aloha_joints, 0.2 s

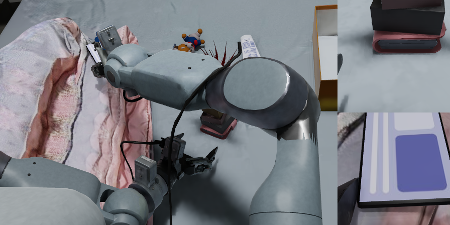R joints -138 -89 97 64 129 -16 21, 718 233 162, 66 51 -56, 58 -81 -6, 72. L joints 146 57 -79 -121 -94 -24 -57, 526 -21 45, 84 -40 -36, -43 -90 0, 101. Camera -18 -202 850, 60 26 -76, 13 -96 -23
[2.550, 1.003, -1.380, -2.120, -1.640, -0.415, -0.993, 0.99, -2.411, -1.559, 1.695, 1.122, 2.249, -0.282, 0.373, 0.71]

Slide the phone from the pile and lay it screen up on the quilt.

[2.550, 1.003, -1.380, -2.120, -1.640, -0.415, -0.993, 1.00, -2.423, -1.561, 1.694, 1.119, 2.243, -0.274, 0.371, 0.54]
